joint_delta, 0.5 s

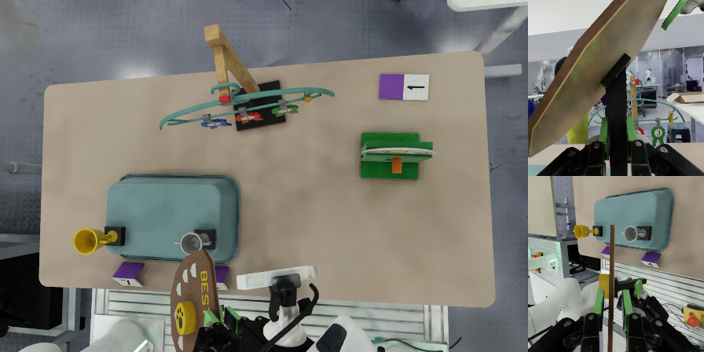R joints 57 -44 -14 -132 15 124 45, 301 -70 423, 15 67 -73, -1 -74 -67, 23. L joints -79 1 -14 -140 94 69 -135, 258 -10 286, 94 12 31, 13 -99 -3, 21. Camera 467 -210 860, 5 19 -98, 1 -98 -19

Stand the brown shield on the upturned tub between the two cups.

R502510503492504519498501 L500500500500500500500480
